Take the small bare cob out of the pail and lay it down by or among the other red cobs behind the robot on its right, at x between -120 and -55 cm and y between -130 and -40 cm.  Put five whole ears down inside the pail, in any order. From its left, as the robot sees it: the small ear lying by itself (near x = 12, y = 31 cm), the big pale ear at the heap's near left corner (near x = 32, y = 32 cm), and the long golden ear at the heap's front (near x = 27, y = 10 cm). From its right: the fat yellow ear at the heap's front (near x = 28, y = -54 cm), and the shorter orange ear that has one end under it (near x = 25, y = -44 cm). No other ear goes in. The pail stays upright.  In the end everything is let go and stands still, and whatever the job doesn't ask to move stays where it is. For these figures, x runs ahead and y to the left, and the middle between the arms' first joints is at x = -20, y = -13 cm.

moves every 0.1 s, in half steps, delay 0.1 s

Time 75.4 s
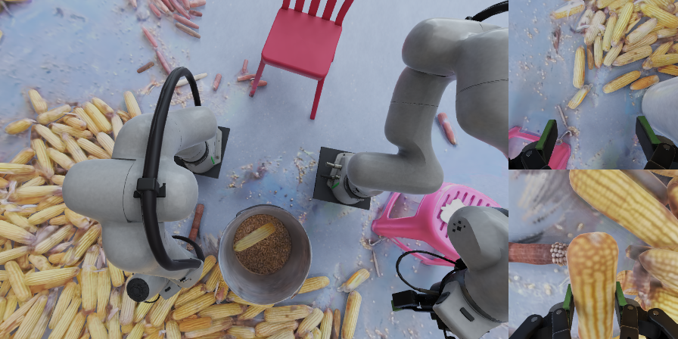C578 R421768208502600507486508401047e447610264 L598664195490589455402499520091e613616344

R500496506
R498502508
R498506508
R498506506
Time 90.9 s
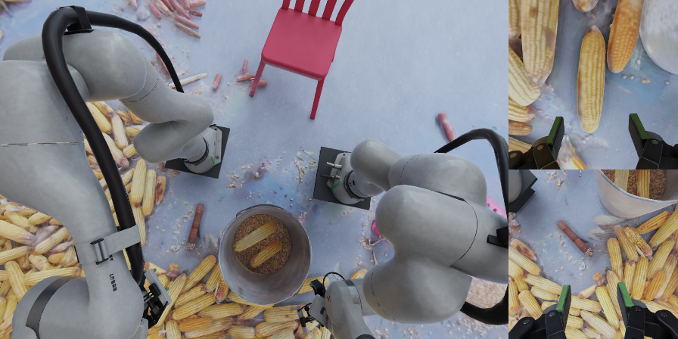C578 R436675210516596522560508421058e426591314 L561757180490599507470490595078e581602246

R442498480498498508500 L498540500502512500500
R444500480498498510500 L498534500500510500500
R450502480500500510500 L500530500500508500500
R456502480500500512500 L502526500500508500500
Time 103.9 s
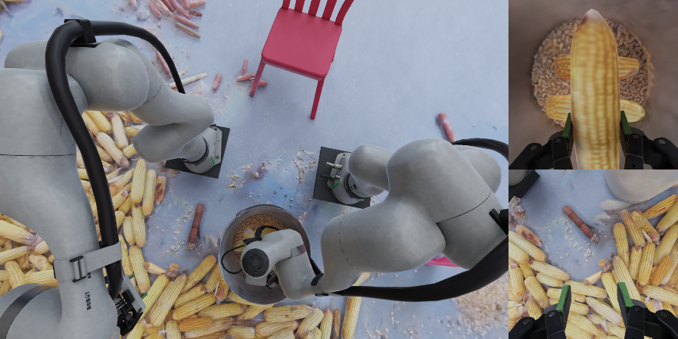C578 R422675207513597522560510421058e428591310 L508746222507600497423503436052e579598257

L452564502502500508490
L452552500502500508490
L454544498500500508490
L456538498500498508490
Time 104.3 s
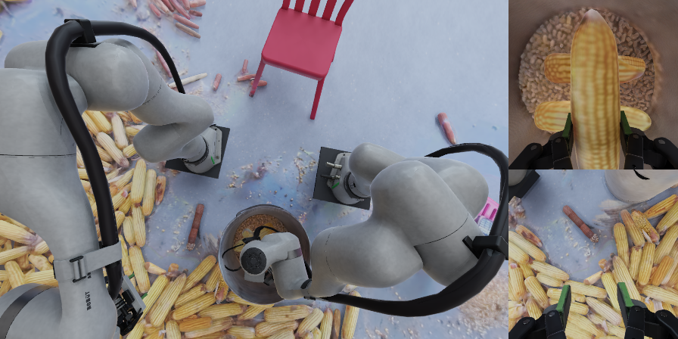C578 R422675207513597522560510421058e428591310 L506756222507600498423504436052e574603250

L460532500500498508490
L462528500502500508490
L464526502502500506490
L464526500500500506490
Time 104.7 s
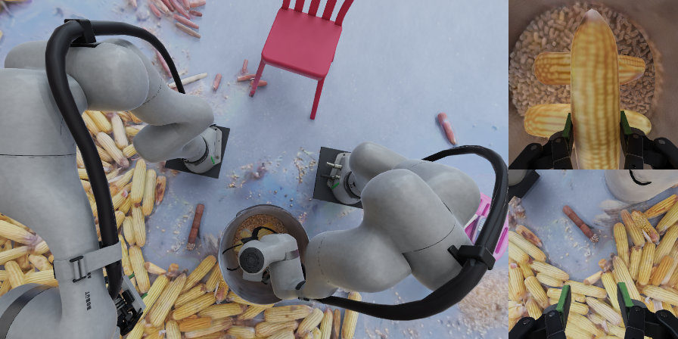C578 R422675207513597522560510421058e428591310 L505760222506600498423503436052e571606247

L464526500500500506490
L466522502500500508490
L468516504502500508490
L470512504502498508490
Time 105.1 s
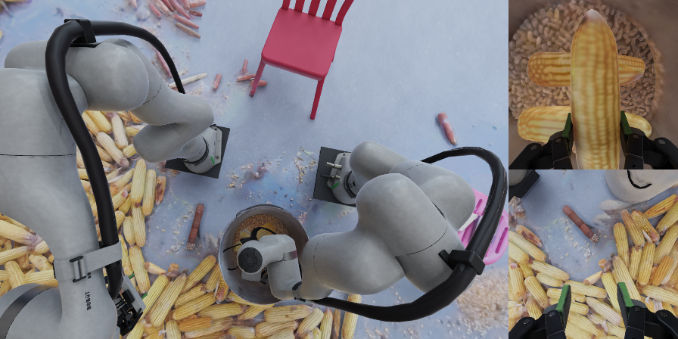C578 R422675207513597522560510421058e428591310 L504762222506600498423503436052e569607246

L472508502500498506490
L472506502500500506490
L472506504500500506490
L476506504
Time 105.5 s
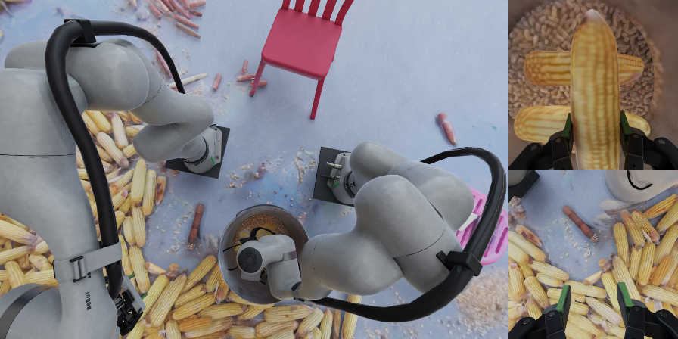C578 R422675207513597522560510421058e428591310 L502762222505600498423503436052e569608245

L484506504
L492506500
hold
hold
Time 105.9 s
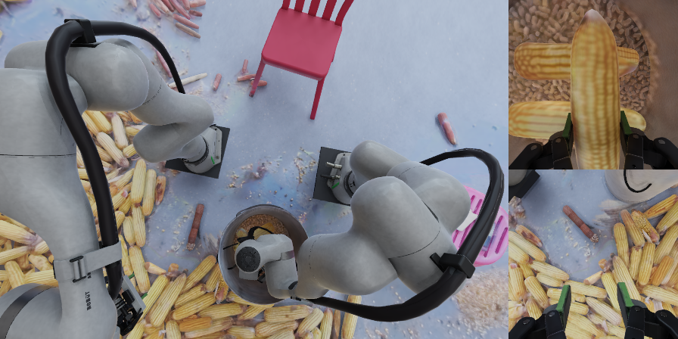C578 R422675207513597522560510421058e428591310 L500763222504600498423502436052e568609245

hold
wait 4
L502498502500500500514
L502498502500500500514
L502498502500500500514
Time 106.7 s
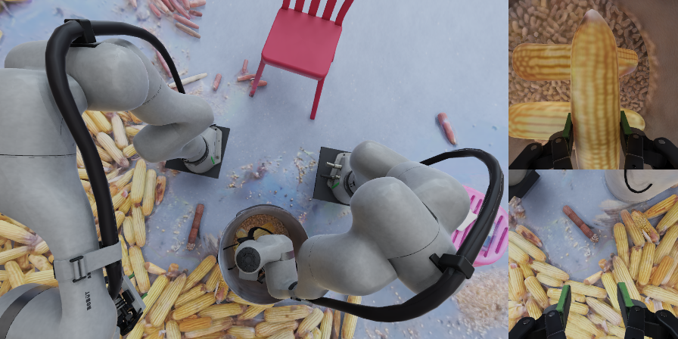C578 R422675207513597522560510421058e428591310 L500763222503600498423501436055e567609245

L502498502500500500507
L506474504
L510450508
L512422510
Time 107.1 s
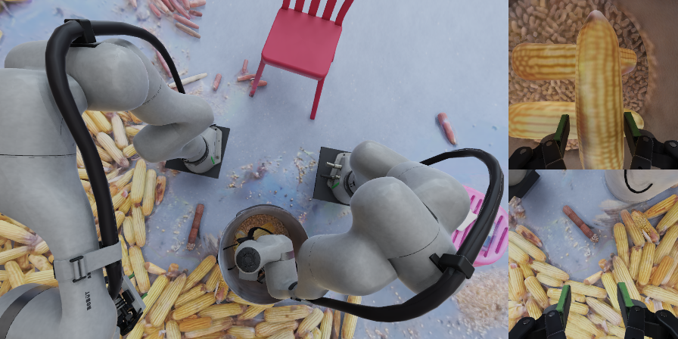C578 R422675207513597522560510421058e428591310 L499763222503600498423501436066e568608245

L520400512
L532372510
L538352508500504494500
L540336508500504494500
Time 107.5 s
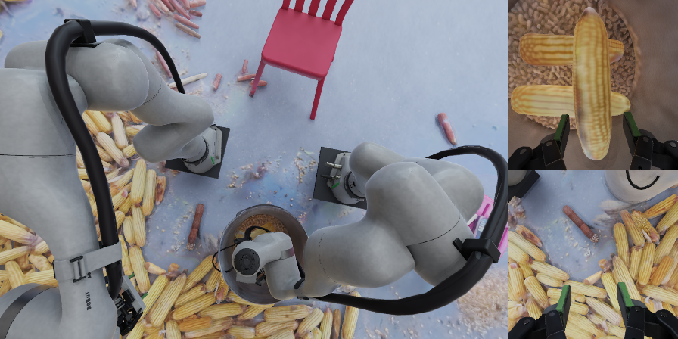C578 R422675207513597522560510421058e428591310 L496750222500600498425499434066e573603252

L540326508500504492500
L540324510500504492500
L538324512500506494500
L534326510500506496500
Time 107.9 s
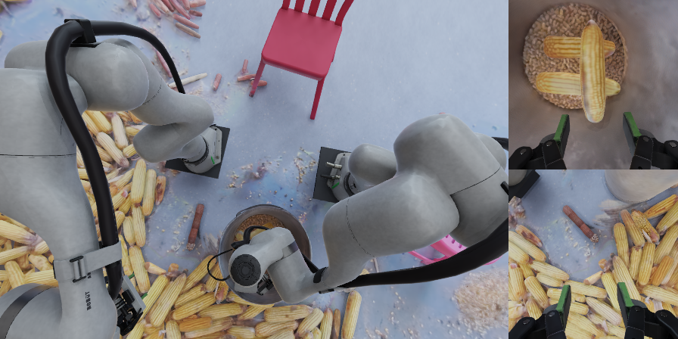C578 R422675207513597522560510421058e428591310 L498726222502600498425500434066e582594269

L530328510502506496500
L544336498504514498500
L560346484504520498500
L576384471506528500500
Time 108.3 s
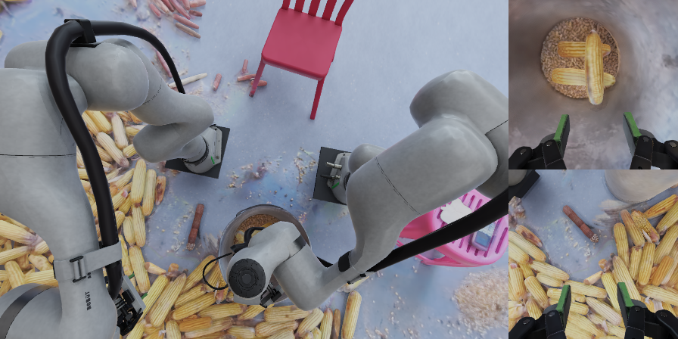C578 R422675207513597522560510421058e428591310 L500701221502600495424499435066e591590286

L584418465506532502500
L584448467508534502500
L588474467508536502500
L590490467508536502500
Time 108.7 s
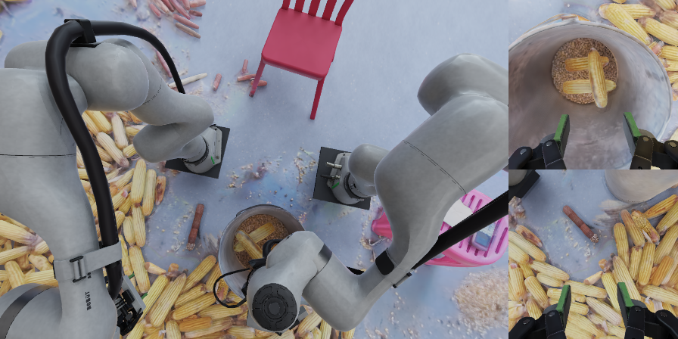C578 R422675207513597522560510421058e428591310 L511687212501600494416498446066e597590294

L592500467508536502500
L592508469508538504500
L592512469508540504500
L590516471506540504500
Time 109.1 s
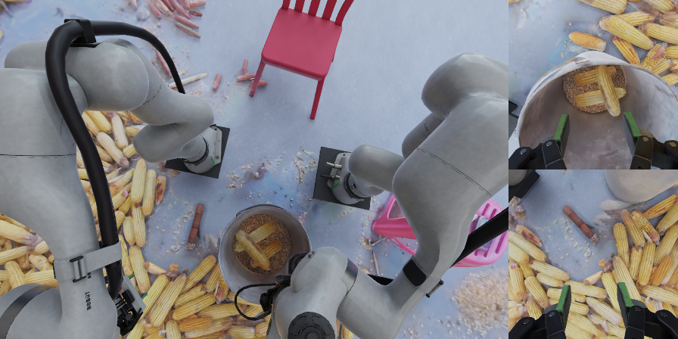C578 R422675207513597522560510421058e428591310 L523686204500600496408498460066e600590295

L588522471504540506500
L588528471504540506500
L586532471502540508500
L586540473502540508500
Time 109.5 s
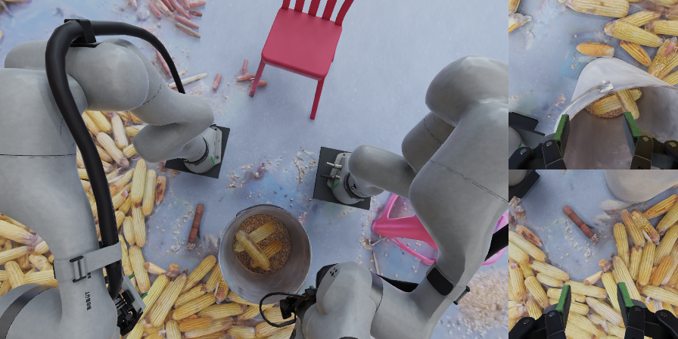C578 R422675207513597522560510421058e428591310 L536689198498600498403497476066e602590295

L586544477500540508500
L584548479500540506500
L582554483500540506500
L582558485500540506500
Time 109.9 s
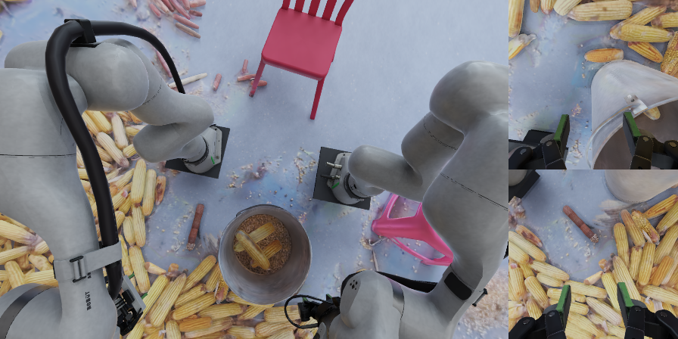C578 R422675207513597522560510421058e428591310 L548695193494600499400494493066e604590294

L580562485500540504500
L578570487500538504500
L576574489500538504500
L574578491502538504500
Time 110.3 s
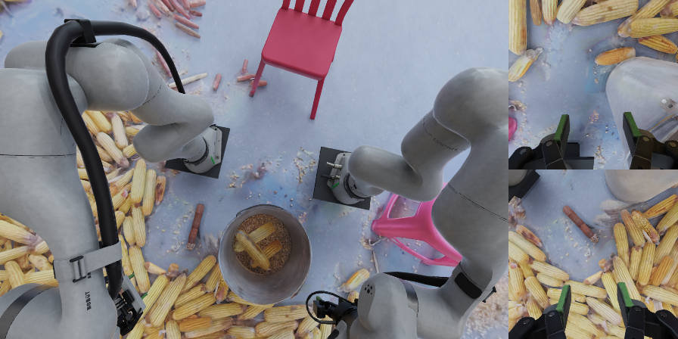C578 R422675207513597522560510421058e428591310 L560702189492600499401492510066e605590292

L574580493502538504500
L572582495502536504500
L570584497502534504500
L568586501502534504500
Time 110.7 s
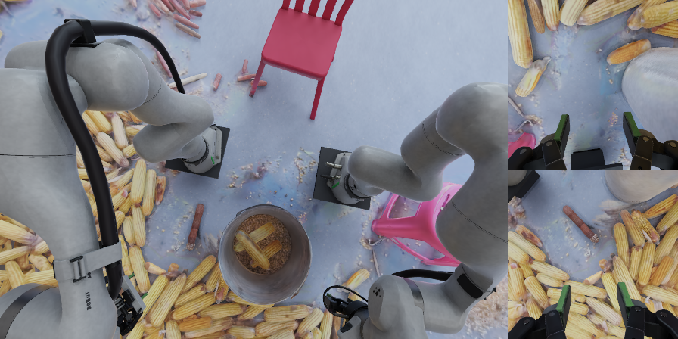C578 R422675207513597522560510421058e428591310 L570713188490600501404490526066e605590286

L566586503502534504500
L564586502502532506500
L562586502502532506500
L562586502502532506500
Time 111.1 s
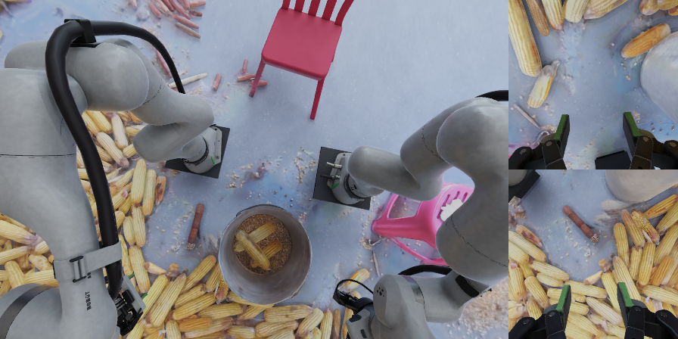C578 R422675207513597522560510421058e428591310 L580724187490599503409490540066e604590279

L562588502502532506500
L562588504502532506500
L564588504502532506500
L564588504502530506500
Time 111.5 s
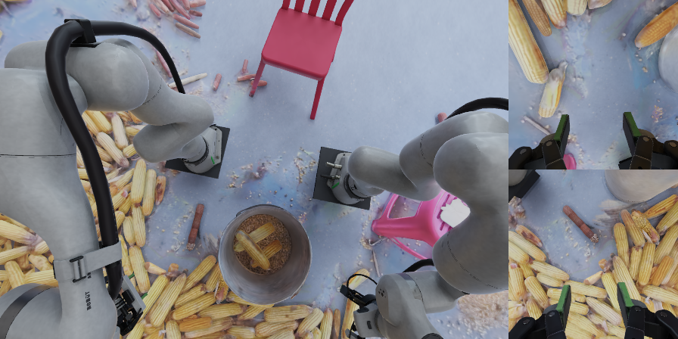C578 R422675207513597522560510421058e428591310 L589736186489599504416488553066e602591269

L564588502502530506500
L564588500502530506500
L564588496502532506500
L564588494502532506500
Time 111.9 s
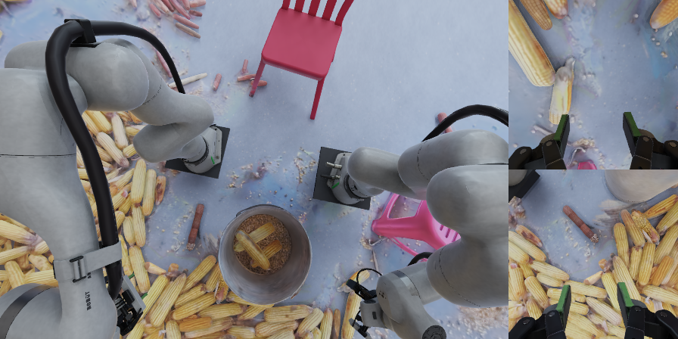C578 R422675207513597522560510421058e428591310 L598747187488599506424487564066e600594258

L558582494502528506500
L548574494502526506500
L536564496502522506500
L524552496502518506500
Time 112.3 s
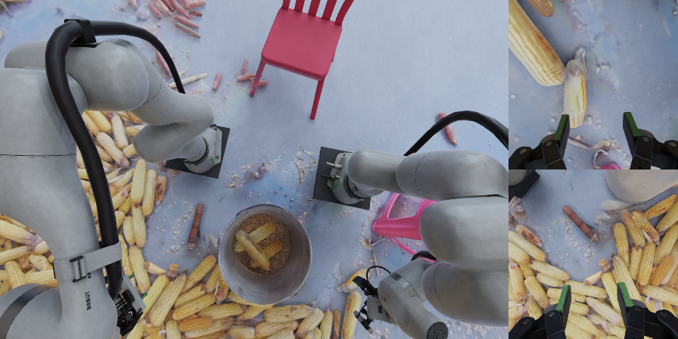C578 R422675207513597522560510421058e428591310 L608757187488599508433486573066e599599246

L518542498502514506500
L514536498500512506500
L510530500500510506500
L508528502500510506500
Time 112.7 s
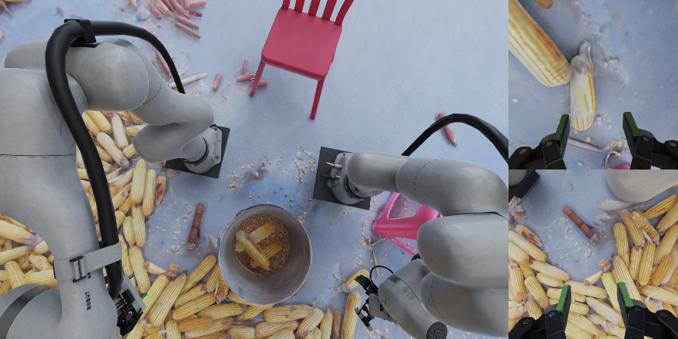C578 R422675207513597522560510421058e428591310 L611762186488599509437485577066e600602240

L508526502500508506500
L508526502500508506500
L508526504500508506500
L504522504502508506500
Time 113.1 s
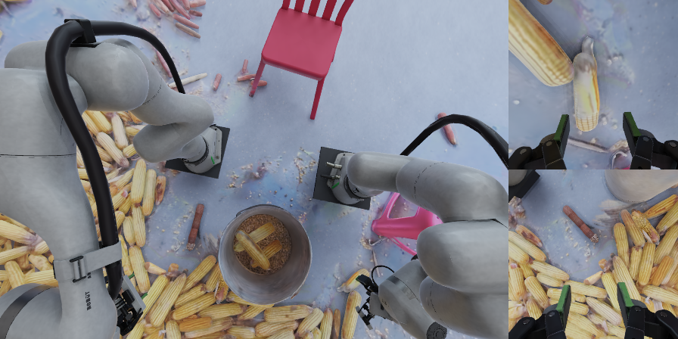C578 R422675207513597522560510421058e428591310 L613765186488599509439486578066e601604238

L500518504502506506500
L496514504500504506500
L494510506500504506500
L494508506500502506500
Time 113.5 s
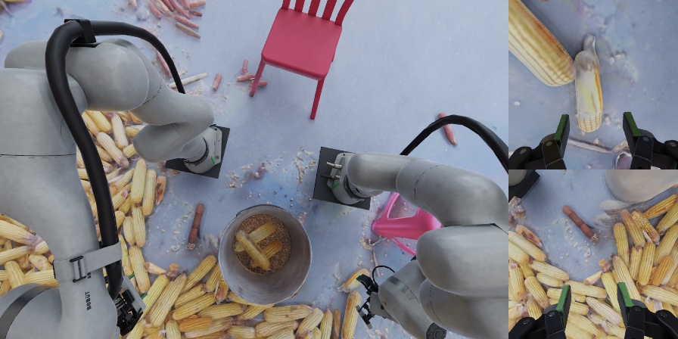C578 R422675207513597522560510421058e428591310 L614766185489599510441485579066e601605236

L496508506500502506500
L498508506500502506500
L498506504
L498504502
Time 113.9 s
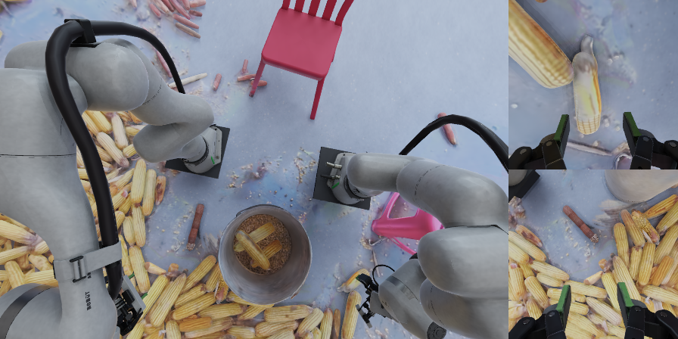C578 R422675207513597522560510421058e428591310 L614767186487599510442484580066e602605236

hold
hold
hold
hold
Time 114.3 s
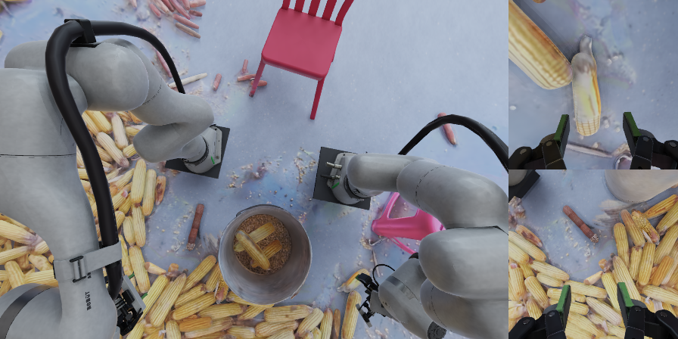C578 R422675207513597522560510421058e428591310 L614768186486599510443484580066e602606235

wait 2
L502528502498500498500
L504552500498498496500
L506570500496500494500
L508562498496500494500
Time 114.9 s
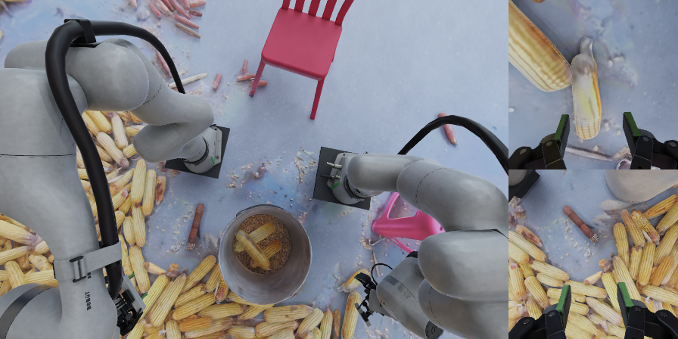C578 R422675207513597522560510421058e428591310 L613770186486599509442485580066e602607233

L508556496
L506546494
L506540492
L506536494
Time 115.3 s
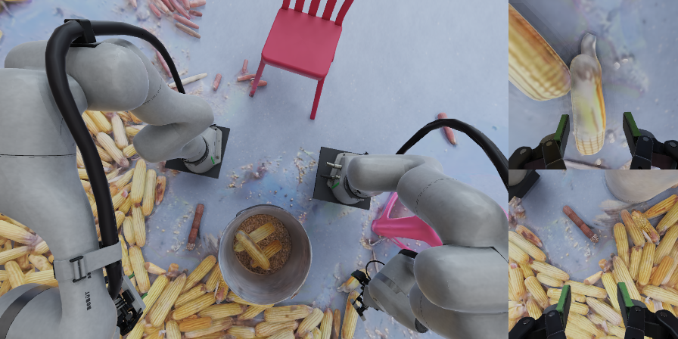C578 R422675207513597522560510421058e428591310 L614778187487599508442486580066e603613227

L506530494
L506526496
L504524496
L504522496
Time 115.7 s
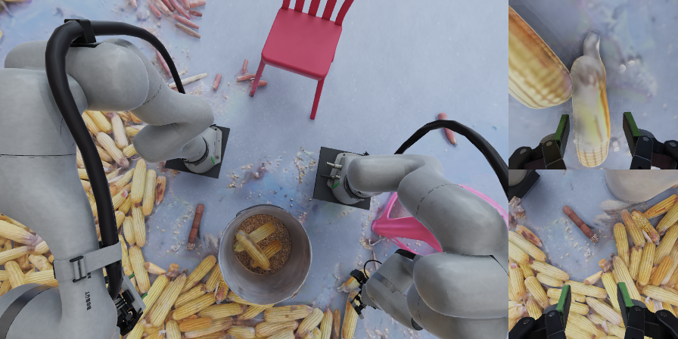C578 R422675207513597522560510421058e428591310 L614783186487599508442486580066e605616224

L504520496
L504518496
L506512496
L506508498
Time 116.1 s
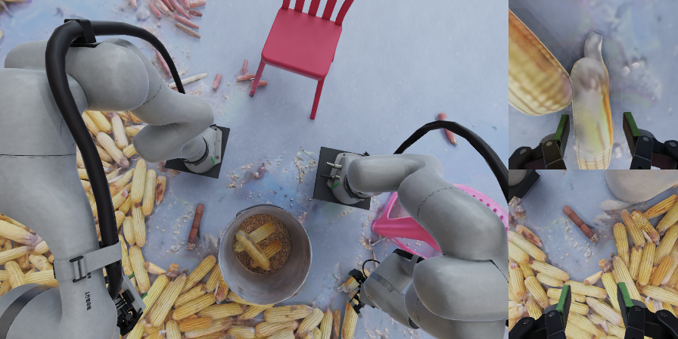C578 R422675207513597522560510421058e428591310 L614785186487599508442486580066e606619222

L506504498
L504502498
L504500498
L504500498
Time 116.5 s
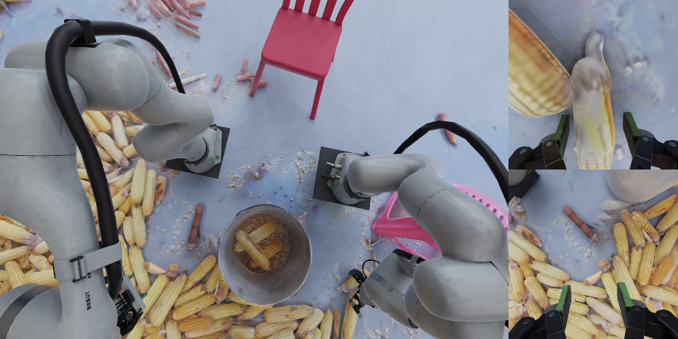C578 R422675207513597522560510421058e428591310 L614786186487599508442486580066e606619222

hold
hold
hold
hold
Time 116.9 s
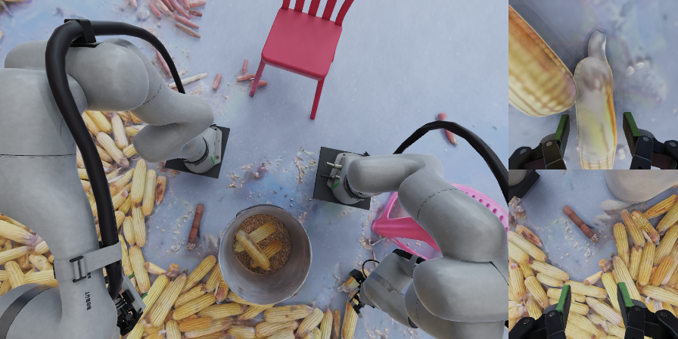C578 R422675207513597522560510421058e428591310 L614786186488599507442487580066e606619221

hold
hold
L500498502500500498460
L500498502500500498460
L498498502500500498460
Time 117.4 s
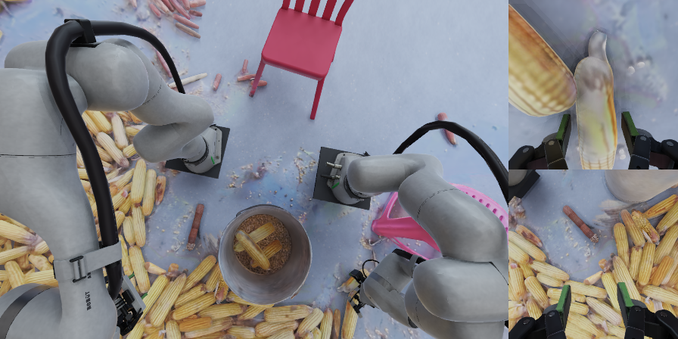C578 R422675207513597522560510421058e428591310 L614786186488599507442487580063e606619221

L498498504500500500460
L498498502500500500460
L498498502500500500460
L500468500500500500460
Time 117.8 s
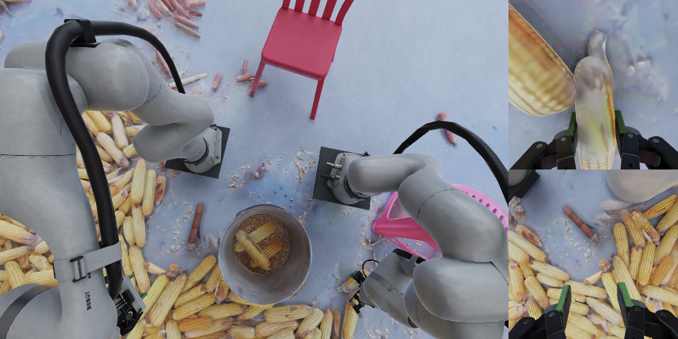C578 R422675207513597522560510421058e428591310 L615786186488599507442488580044e606619221

L502440498
L504398496504500500490
L502360494506500502490
L496370496508498502490
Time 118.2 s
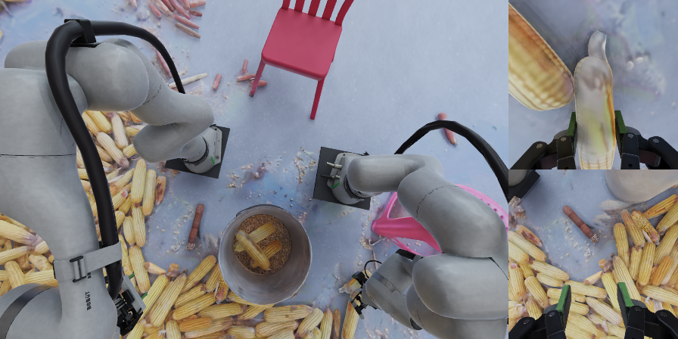C578 R422675207513597522560510421058e428591310 L616781185490599507443488581044e605616225

L492392502506496504490
L490432512506496502490
L494464518506496502490
L496480516506498502490
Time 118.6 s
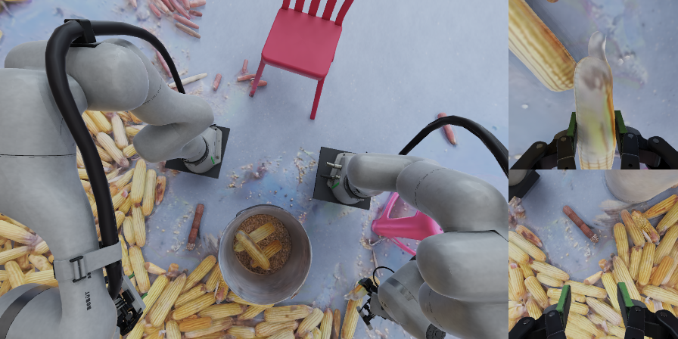C578 R422675207513597522560510421058e428591310 L616768183489599507442488581044e602607234

L496486512506498502490
L496486506
L496484504
L498484502
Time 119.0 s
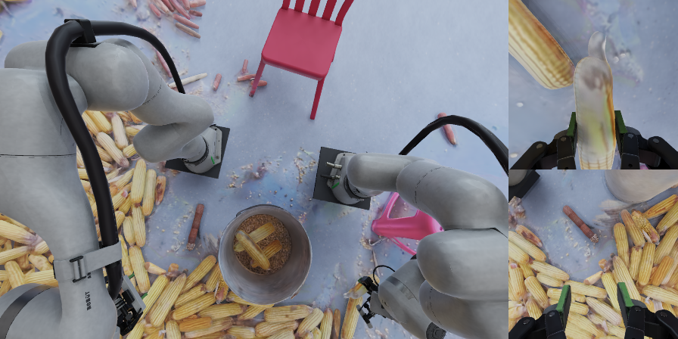C578 R422675207513597522560510421058e428591310 L616768185489599509442486580044e602606235

L498486500
L498492498
hold
hold
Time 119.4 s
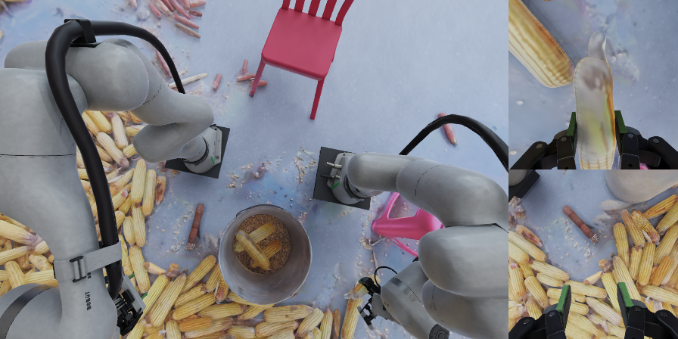C578 R422675207513597522560510421058e428591310 L615766185488599510442485580044e602605236

hold
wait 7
L502472500500494496490
L502442500498490496490
L500394500498482494490
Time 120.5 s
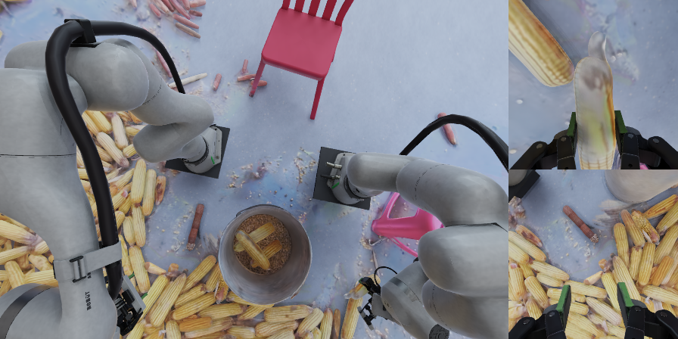C578 R422675207513597522560510421058e428591310 L615766185488599510441485580044e602605237

L494354502496476494490
L490326504496470494490
L486314508494468496490
L486360512494476500490
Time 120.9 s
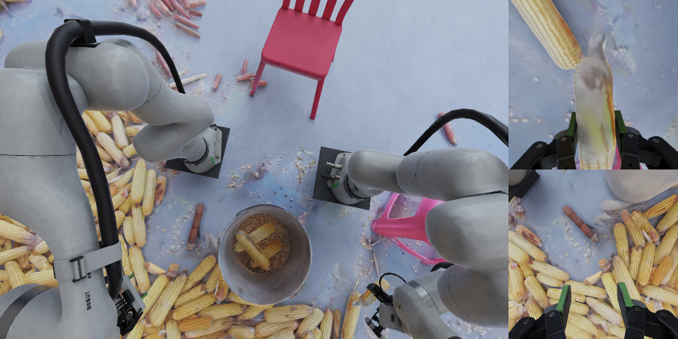C578 R422675207513597522560510421058e428591310 L617748183494599510432489572044e602597251

L486364516494476500490
L486362518494474498490
L476348518496468494490
L466332518494464492490
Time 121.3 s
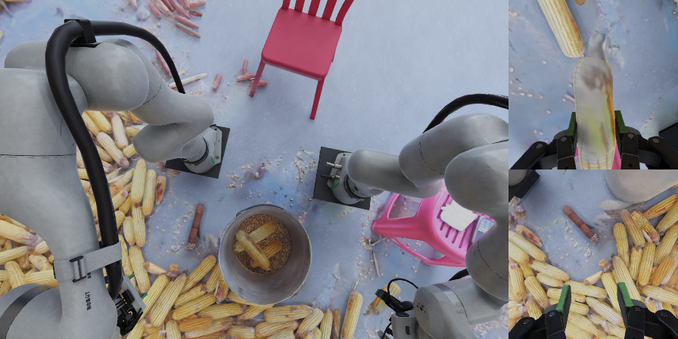C578 R422675207513597522560510421058e428591310 L616729184496600508423492563044e607591272

L448330526492460490490
L436334532492458486490
L418354543492454486490
L404374551492452484490
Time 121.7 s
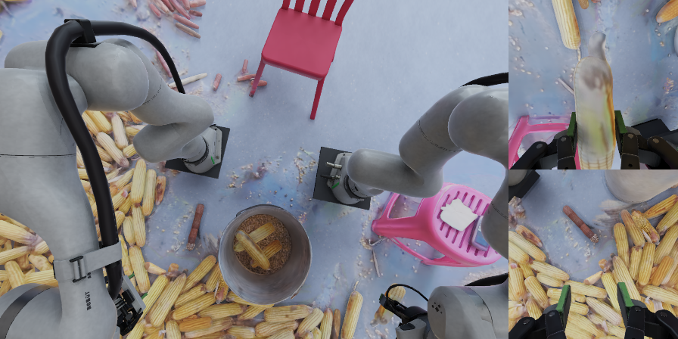C578 R422675207513597522560510421058e428591310 L607706188500600506411497546044e610590292

L404406549492458486490
L410434547494464486490
L416456543494468490490
L414472543496470494490
